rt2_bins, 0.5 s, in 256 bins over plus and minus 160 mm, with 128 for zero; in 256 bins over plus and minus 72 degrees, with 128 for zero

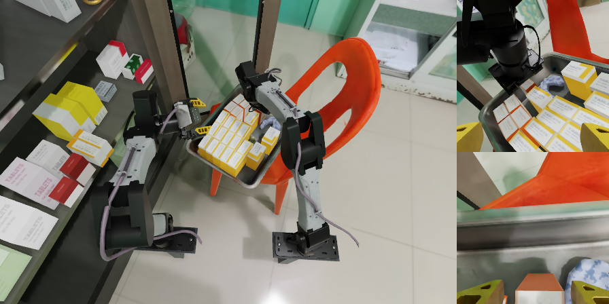R 504 -90 96, 47 -34 -82, -58 -82 1, 44. L 324 115 236, 42 -88 -21, -86 -31 -41, 61. Camera -143 35 895, 47 0 -88, 5 -100 2

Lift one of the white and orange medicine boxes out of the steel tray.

0 128 128 128 128 128 128 136 128 128 128 128 128 128 91
